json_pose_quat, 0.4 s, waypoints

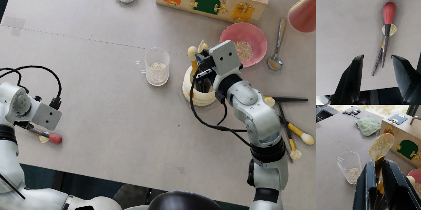R 400 35 230, 65 65 -40, 70 -72 -3, 8. L 186 402 90, -4 4 -100, -99 10 5, 39. Camera 91 54 908, 24 6 -97, 25 -97 0
{"right": {"position": [0.400, 0.035, 0.230], "rotation": [0.219, -0.779, -0.308, -0.502], "gripper": 0.008}, "left": {"position": [0.186, 0.402, 0.090], "rotation": [0.004, 0.671, -0.741, -0.028], "gripper": 0.039}}

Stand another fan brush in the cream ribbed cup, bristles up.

{"right": {"position": [0.401, 0.033, 0.233], "rotation": [0.218, -0.778, -0.305, -0.504], "gripper": 0.000}, "left": {"position": [0.169, 0.451, 0.082], "rotation": [-0.042, 0.677, -0.729, -0.093]}}
